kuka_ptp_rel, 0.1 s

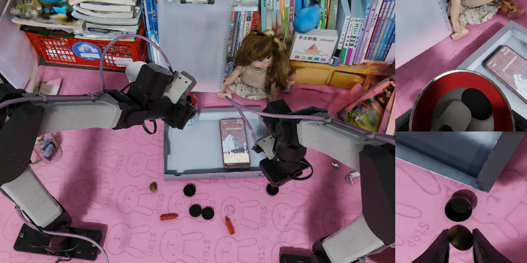R joints 27 86 50 -53 0 -7, 209 -201 58, 0 0 -100, 57 -82 0, 20. L joints -35 92 53 -1 0 0, 363 61 134, 63 -42 -65, -57 -82 -1, 64. Camera -213 -49 834, 58 7 -81, 12 -99 0

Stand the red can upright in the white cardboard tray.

R: PTP_REL {A1 0.00, A2 0.07, A3 0.02, A4 0.02, A5 0.00, A6 0.00}
R: GRIP(7.5)
L: GRIP(56.2)
